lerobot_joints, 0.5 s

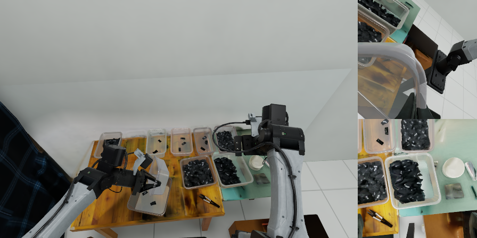R joints -14 78 99 -83 -5 -10, 281 -316 314, 48 -2 -88, -3 -100 0, 98. L joints -23 67 55 -41 55 7, 196 31 239, 0 -89 -46, -76 -30 57, 2. Camera -88 -58 887, 68 0 -74, -4 -100 -3
{"right_j1.pos": -13.6, "right_j2.pos": 77.8, "right_j3.pos": 99.1, "right_j4.pos": -83.0, "right_j5.pos": -5.5, "right_j6.pos": -10.3, "right_grip.pos": 100, "left_j1.pos": -23.3, "left_j2.pos": 67.2, "left_j3.pos": 55.3, "left_j4.pos": -40.9, "left_j5.pos": 54.6, "left_j6.pos": 6.9, "left_grip.pos": 2}

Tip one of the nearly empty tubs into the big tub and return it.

{"right_j1.pos": -13.6, "right_j2.pos": 77.8, "right_j3.pos": 99.1, "right_j4.pos": -83.0, "right_j5.pos": -5.5, "right_j6.pos": -10.3, "right_grip.pos": 100, "left_j1.pos": -22.3, "left_j2.pos": 86.8, "left_j3.pos": 81.4, "left_j4.pos": -73.4, "left_j5.pos": 39.5, "left_j6.pos": 43.1, "left_grip.pos": 0}
